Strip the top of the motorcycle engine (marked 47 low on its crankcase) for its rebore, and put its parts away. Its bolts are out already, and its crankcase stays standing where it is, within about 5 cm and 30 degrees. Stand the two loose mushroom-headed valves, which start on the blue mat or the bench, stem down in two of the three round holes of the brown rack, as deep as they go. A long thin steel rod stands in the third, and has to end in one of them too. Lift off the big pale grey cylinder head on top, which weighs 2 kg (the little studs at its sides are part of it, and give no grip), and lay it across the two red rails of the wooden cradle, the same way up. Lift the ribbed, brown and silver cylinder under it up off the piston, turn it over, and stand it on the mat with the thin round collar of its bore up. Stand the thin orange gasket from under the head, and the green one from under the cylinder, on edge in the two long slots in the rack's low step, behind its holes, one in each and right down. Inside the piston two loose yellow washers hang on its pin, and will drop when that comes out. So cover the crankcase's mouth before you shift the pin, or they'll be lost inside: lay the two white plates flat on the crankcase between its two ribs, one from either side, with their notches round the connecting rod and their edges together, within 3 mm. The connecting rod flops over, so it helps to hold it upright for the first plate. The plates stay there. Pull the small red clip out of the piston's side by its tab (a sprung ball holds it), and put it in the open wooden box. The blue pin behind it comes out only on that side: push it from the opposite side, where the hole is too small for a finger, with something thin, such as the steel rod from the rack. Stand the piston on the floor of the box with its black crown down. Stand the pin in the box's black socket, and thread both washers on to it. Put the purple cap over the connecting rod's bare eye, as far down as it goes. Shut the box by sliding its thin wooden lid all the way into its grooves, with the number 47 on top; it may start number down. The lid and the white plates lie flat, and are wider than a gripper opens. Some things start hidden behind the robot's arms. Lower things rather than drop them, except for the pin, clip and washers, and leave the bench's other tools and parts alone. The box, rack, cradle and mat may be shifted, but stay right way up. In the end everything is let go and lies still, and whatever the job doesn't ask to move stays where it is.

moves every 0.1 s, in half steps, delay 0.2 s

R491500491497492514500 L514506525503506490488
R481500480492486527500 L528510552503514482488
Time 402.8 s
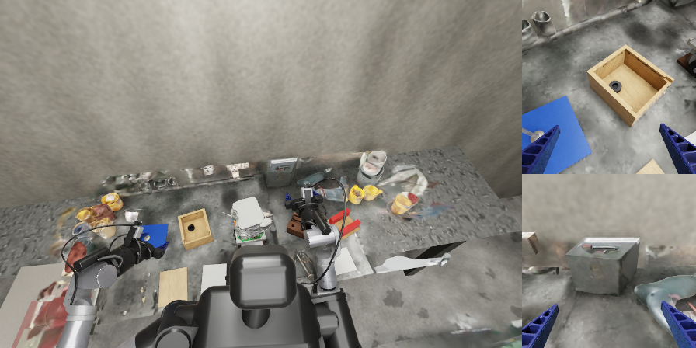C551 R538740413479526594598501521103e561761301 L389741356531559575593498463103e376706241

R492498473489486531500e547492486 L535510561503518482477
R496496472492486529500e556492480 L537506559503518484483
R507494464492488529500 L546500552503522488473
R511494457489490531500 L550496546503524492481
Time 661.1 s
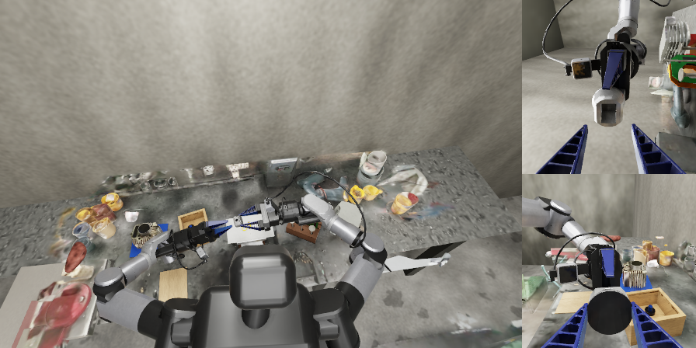C551 R472725366401500483483500599044e588715330 L466728364595475518525597504046e375714297

L520492502
L516494501
L514494499
L514494499
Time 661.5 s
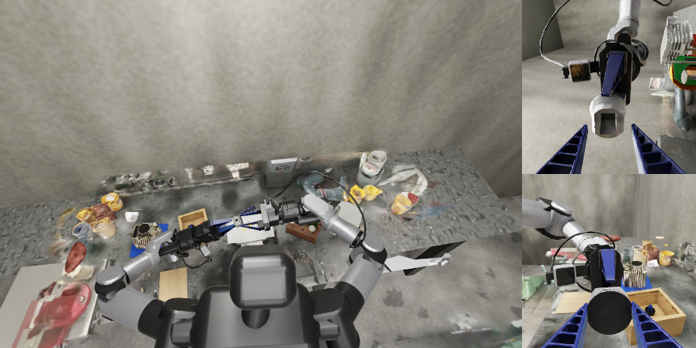C551 R472725366401500483483500599044e588715330 L470727365595475518525597504046e376714299

L514494501e504514500
L512494501e504516500
L510496501
L508498499500502500460
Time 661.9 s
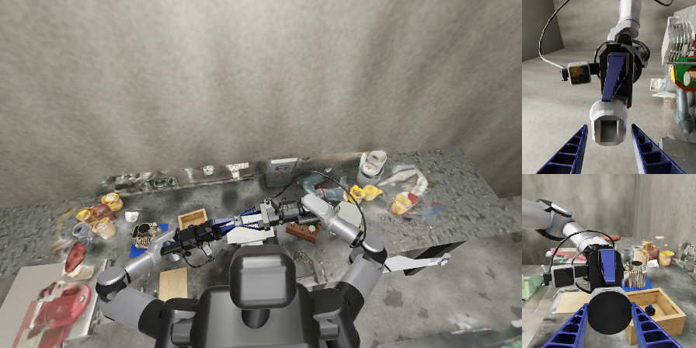C551 R472725366401500483483500599044e588715330 L472726365595475518525597505046e376715299

L504498496500502500460
L502500498500502500467
L502500498500502500467
L502500498500502500467
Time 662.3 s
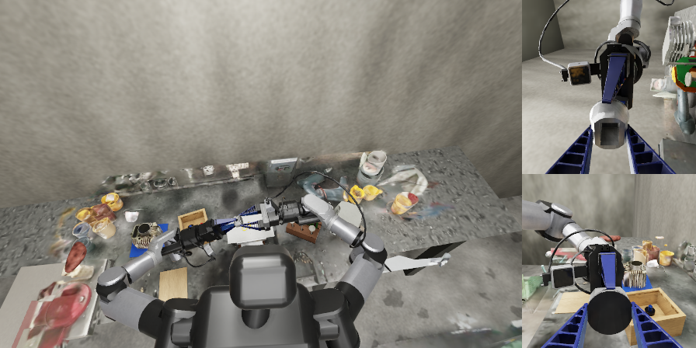C551 R472725366401500483483500599044e588715330 L473725366595474518525597505034e376716299

hold
hold
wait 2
R500502500500500500514
R500502500500500500514
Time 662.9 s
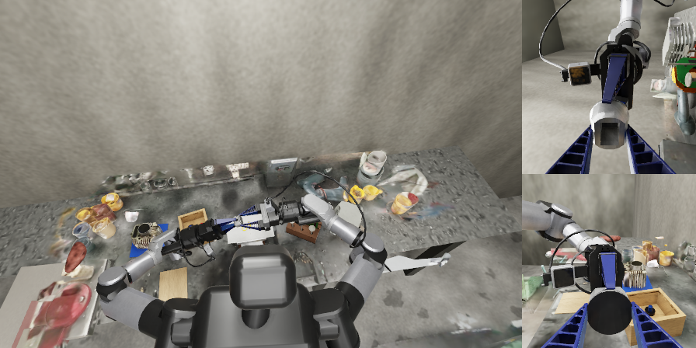C551 R472725366401500483483500599044e588715330 L473725366595474517525597505034e377716299

R500500500500500500512
R500502500
hold
hold
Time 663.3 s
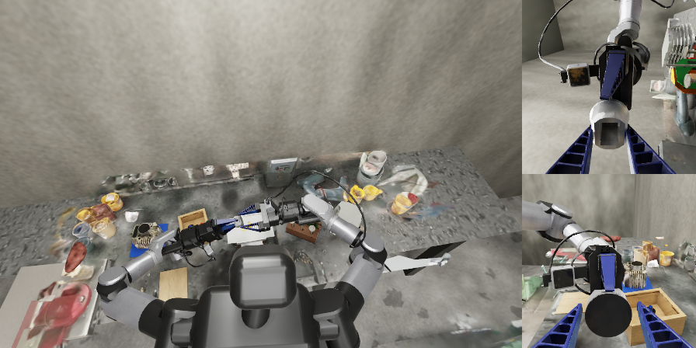C551 R472725366401500483483500599056e588715330 L473726365595475517525597505034e377716299

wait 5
R518498503 L478512500497500512490
R536496507 L456524500494500524490
R543492509 L451530506491500533490
R542490505 L459532509489500535490
R542490497 L463530511491498537490
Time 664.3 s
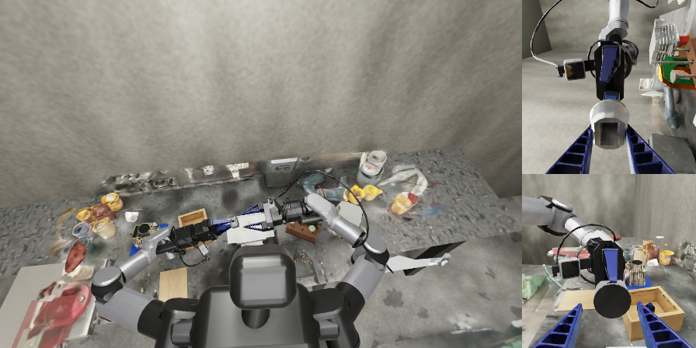C551 R477725366402500483483500598056e590715329 L468728365598486517514599501034e375710297

R543488491 L463532511491498537490
R537492491 L463530509491500537490
R533496493 L461530511491500537490
R522510500500500494500 L459528513491498537490
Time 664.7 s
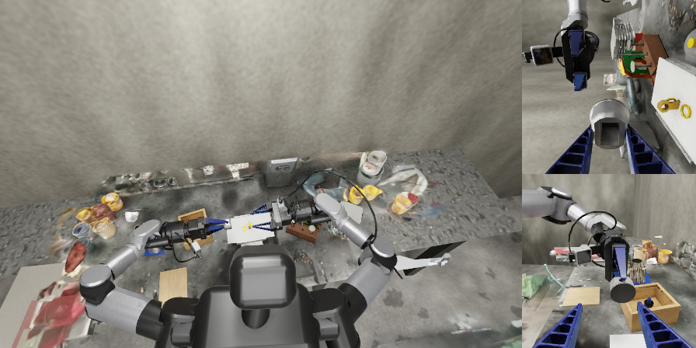C551 R485723366401500483483500599056e595713325 L460735367598514517487599493034e373698295

R514518505501500492500 L459528513491496537490
R505530512503500488494 L461528513493498538490
R501538518503500486494 L461528513493498538490
R497538518501500486492 L459526511491498537490
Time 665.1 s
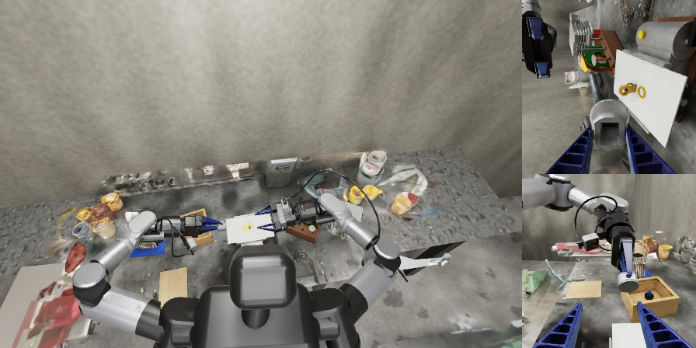C551 R489726366402504483483500599055e596711324 L452742369590541515461591485034e373690295

R495540518501502486495 L459526511491498537490
R495540518503500486494 L461526513493496536490
R496540520503500486500 L463526511493498536490
R496540520503500486494 L463526509491498537490
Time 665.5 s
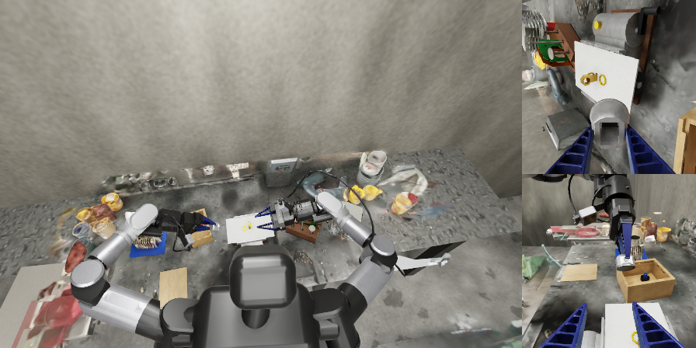C551 R489733369402513483483500599047e595711326 L444747370577563513440578479034e374686296

R497540518501500488500 L463526511491498535490
R497538518501500488495 L461526511493498536490e512504525
R496540520503502486500 L461526511493496538490e514504527
R496538520503500486500 L465522511493496536490
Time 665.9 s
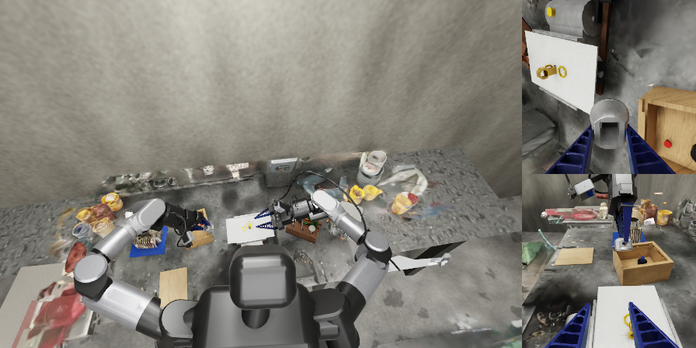C551 R488743373404523483483500599039e590711330 L435754372554584509420554473034e377684301

R496540520501500486500 L463524511493498536490
R496540520501500486500 L461528511493498536490
R497540518503500486500 L461528509493496538490
R497538518503500486500 L463528509493496536490
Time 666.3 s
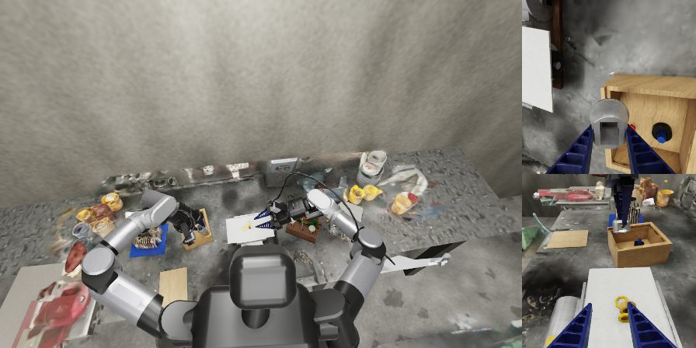C551 R487750376406532484483500599037e587711332 L428759373532594506411532468034e380684306

R496538520503502486500 L465528509493498534490
R496538520503502486500 L473540506496498524490
R499534518501500488500 L484546505497498514490
R499522514501500492500 L490540501497500508490
